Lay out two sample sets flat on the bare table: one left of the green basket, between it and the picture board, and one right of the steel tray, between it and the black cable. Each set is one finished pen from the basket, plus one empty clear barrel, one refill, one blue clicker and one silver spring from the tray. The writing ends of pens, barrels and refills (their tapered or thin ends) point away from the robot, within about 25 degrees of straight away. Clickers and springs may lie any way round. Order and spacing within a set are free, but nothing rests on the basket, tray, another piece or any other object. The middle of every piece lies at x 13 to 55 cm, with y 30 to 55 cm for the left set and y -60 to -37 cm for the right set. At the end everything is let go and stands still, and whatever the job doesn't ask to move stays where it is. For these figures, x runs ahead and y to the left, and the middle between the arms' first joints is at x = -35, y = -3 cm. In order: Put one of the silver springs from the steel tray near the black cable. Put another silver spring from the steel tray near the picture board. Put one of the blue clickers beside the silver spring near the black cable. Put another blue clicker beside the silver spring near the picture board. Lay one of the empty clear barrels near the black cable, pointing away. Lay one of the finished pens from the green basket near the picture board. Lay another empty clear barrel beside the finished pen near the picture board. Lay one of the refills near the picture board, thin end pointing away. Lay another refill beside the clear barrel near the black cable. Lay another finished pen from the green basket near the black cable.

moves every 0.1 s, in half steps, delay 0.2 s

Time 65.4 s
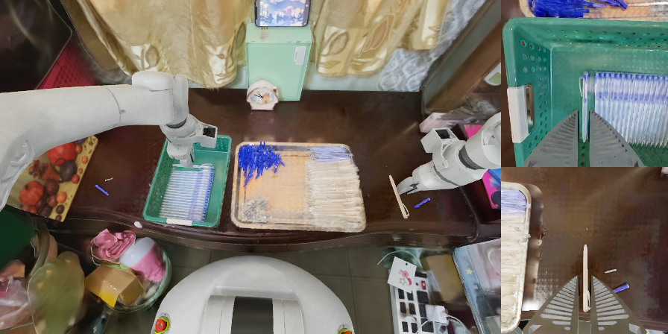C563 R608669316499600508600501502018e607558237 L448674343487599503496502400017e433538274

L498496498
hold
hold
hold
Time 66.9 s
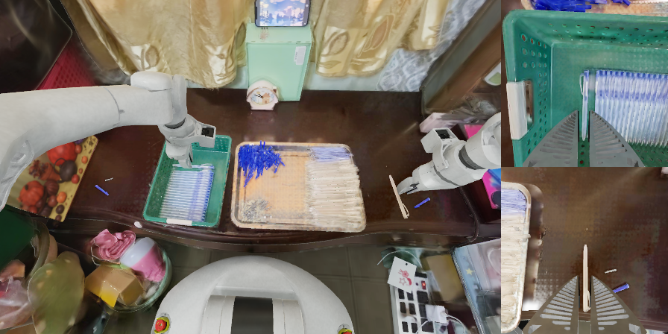C563 R608669316499600508600501502018e607558237 L447674343487599502498502400017e433538274

L504508502
L506508500
L506508502
L506506502
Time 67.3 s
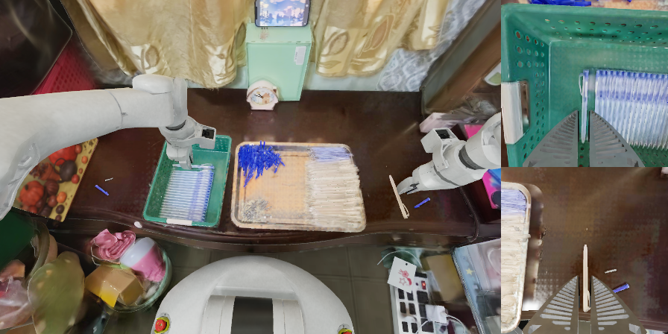C563 R608669316499600508600501502018e607558237 L446676343487599502498502400017e434540274

L504504502
L504502502
L504500502
L506500500
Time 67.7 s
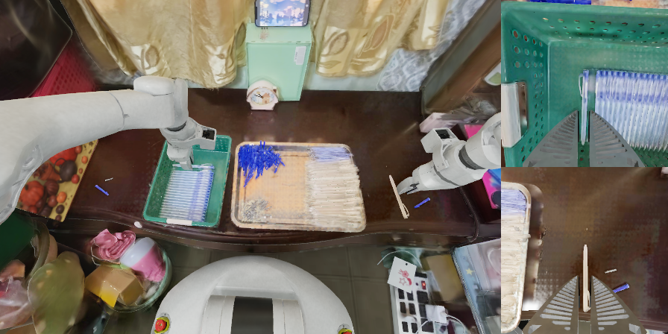C563 R608669316499600508600501502018e607558237 L447677343487599502498502400017e434540274

L506500500
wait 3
L502502500500502500500
L502504500
hold
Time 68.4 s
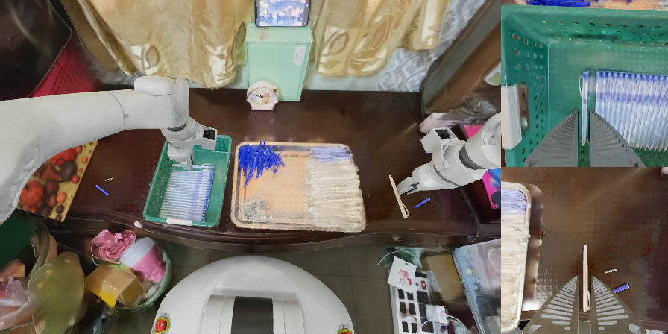C563 R608669316499600508600501502018e607558237 L447677343487599502497502400017e434540274

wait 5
L498502500
L498500500
L498500500500502500495
L498500500500502500495
L498500500500500500494
L498500502502500500495
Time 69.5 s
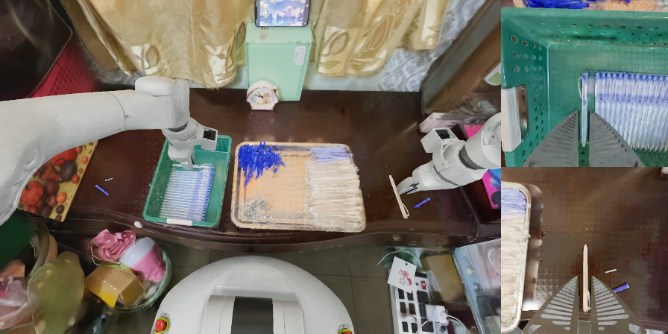C563 R608669316499600508600501502018e607558237 L448677343487599502496502400014e434540274

L498500500500500500495
L496500500500498500495
L498500500500498500495
L500502498500500500495
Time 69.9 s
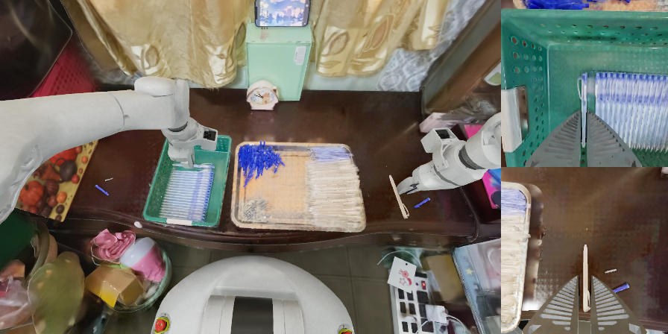C563 R608669316499600508600501502018e607558237 L447677343488599503495502400007e434540274

L500502498500500500507
L498494498
L498488500
L498468502
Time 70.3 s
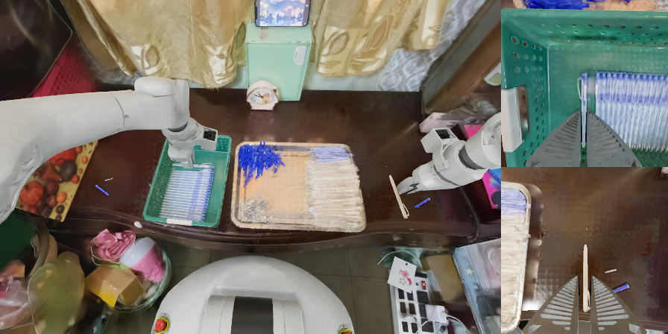C563 R608669316499600508600501502018e607558237 L448677343487599503495502400007e434540274

L500450502
L500462502
L498484504
hold
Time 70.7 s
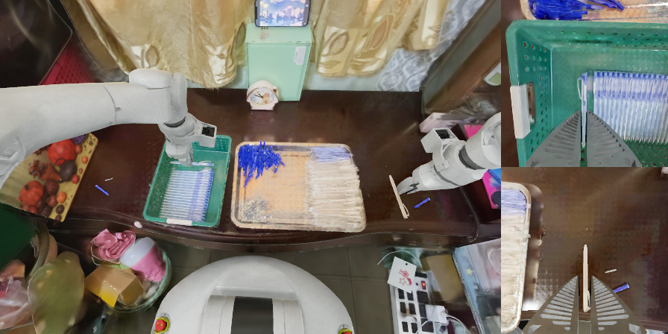C563 R608669316499600508600501502018e607558237 L448671343487599503495502400007e432536274

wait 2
R496494502498494500500 L498484500
R490488503498490500500 L500470500
R474480507500474498500 L498444500
R458476508500460498500 L494422500500504500500
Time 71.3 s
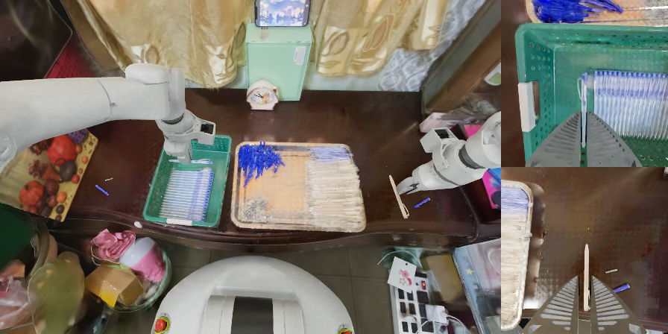C563 R608669316499600508600501504018e607558238 L447670343487599503495502400007e431534274

R439472513498446498500 L480416499500516500500
R429472520498438498500e485452527 L468422498502528500500
R417472527498432498500e482450529 L447448491500546500500
R416464541502430498500 L435470488500558500500
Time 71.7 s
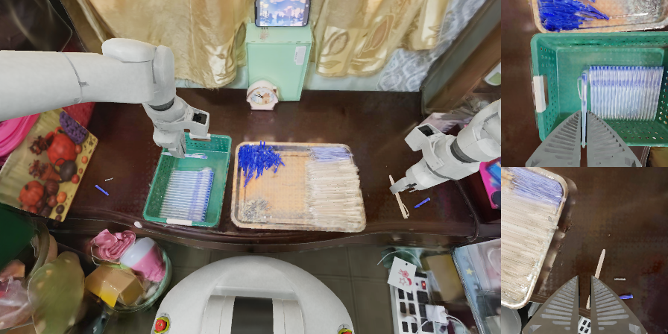C563 R600665316499600504594500534018e606554240 L444656341487599503488502401007e425524271

R414478533500430498500 L429488480498564500500
R417486525500430498500 L427492480500566498500
R415490523498430498500 L425500478498566498500
R417494521498430498500 L427504478498566500500e457496478
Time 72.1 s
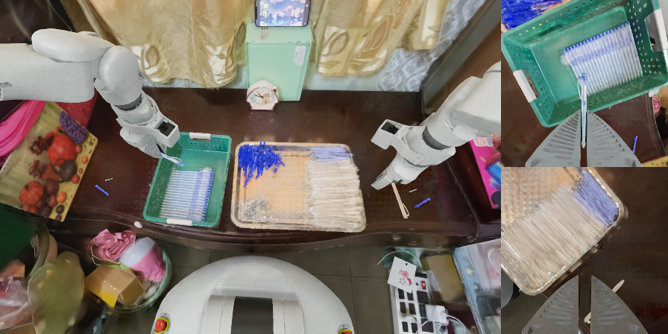C563 R585662320499600502568499574018e602546246 L429651337488599508450500414007e413517266

R421498520498432498500 L425524478498566500500
R425500518498436498500 L427538478498566500500
R441506515498450498500 L422564470496564500500
R455512511498462498500 L422582466494564500500
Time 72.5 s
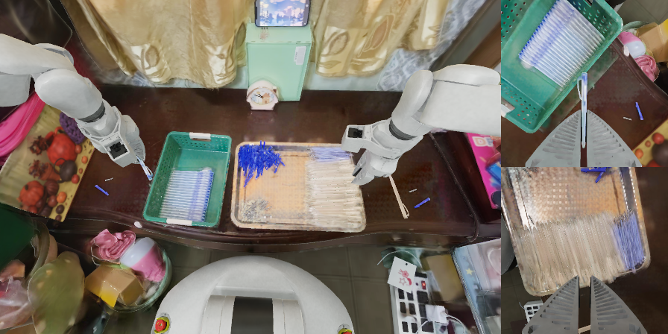C563 R572661323501600500531500595018e597543250 L414653334491599512419500442007e404517262

R476518501498478500500 L432584466494554500500
R488520497498488500500 L446580469494544500500
R498514496 L467562478496528500500
R500508496 L481548483496516500500
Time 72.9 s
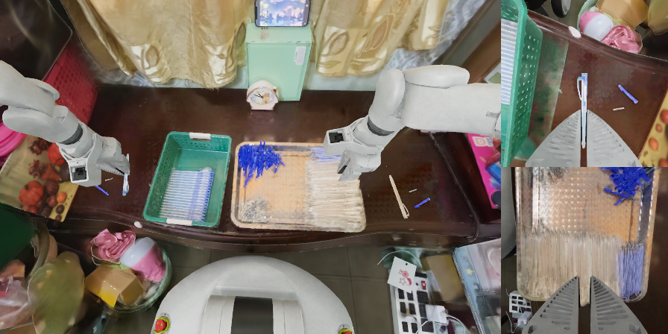C563 R562662326501600499504501600018e592543254 L396668330497599514401499487007e403526264

R502504496 L492528492498508500500
R502504496 L496518498
R502504496 L500508500
R502504496 L500504500
